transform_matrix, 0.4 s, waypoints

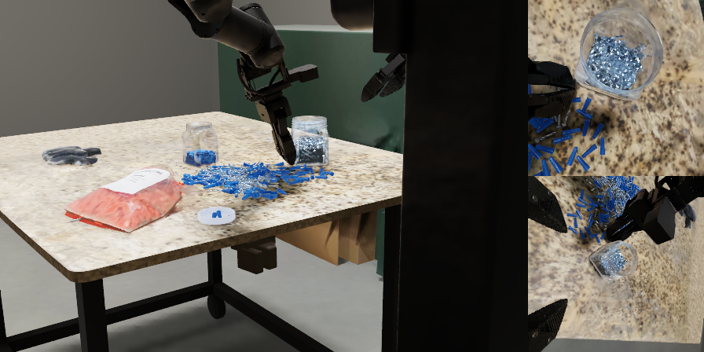R 263 -245 152, 60 23 -76, 35 -94 0, 95. L 381 -102 17, -2 -32 -95, -97 24 -6, 1. Camera -880 826 382, 80 -54 -25, -56 -83 -2
right matrix: 0.713 0.354 0.605 0.263 0.270 -0.935 0.229 -0.245 0.647 0.000 -0.763 0.152; gripper: 0.095
left matrix: -0.246 -0.969 -0.017 0.381 -0.918 0.239 -0.316 -0.102 0.310 -0.062 -0.949 0.017; gripper: 0.001

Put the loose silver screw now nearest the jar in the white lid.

right matrix: 0.713 0.354 0.605 0.263 0.270 -0.935 0.229 -0.245 0.647 0.000 -0.762 0.152
left matrix: -0.199 -0.980 -0.008 0.363 -0.927 0.191 -0.324 -0.086 0.319 -0.057 -0.946 0.060; gripper: 0.000
